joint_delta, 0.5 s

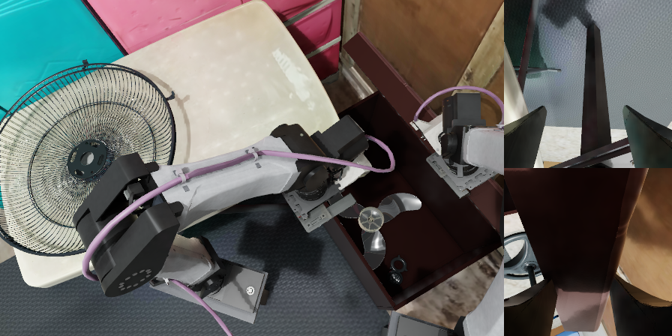R joints 12 118 58 -19 20 -37, 346 -241 659, 26 -31 -92, 66 -63 40, 48. L joints -39 86 50 -48 0 4, 178 90 754, 8 -6 -99, -68 -74 -1, 77. Camera -1 2 1473, 30 26 -92, 30 -94 -17

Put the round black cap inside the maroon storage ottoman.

R537502457545533533494 L633428539453505484499
